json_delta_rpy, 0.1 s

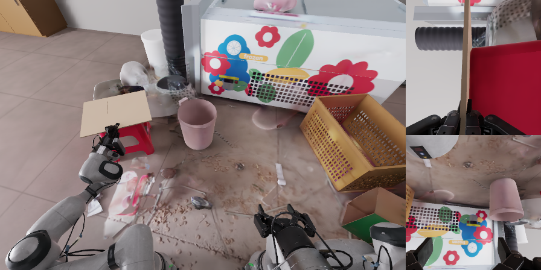R 136 -191 539, 85 -1 -53, 0 100 -1, 89. L 671 535 351, 99 -14 0, 0 0 -100, 6. Camera -46 35 1117, 64 0 -77, -1 -100 0

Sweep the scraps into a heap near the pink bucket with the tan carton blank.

{"left": {"position": {"x": -3.8, "y": 1.2, "z": 9.1}, "grip": 0.00}}
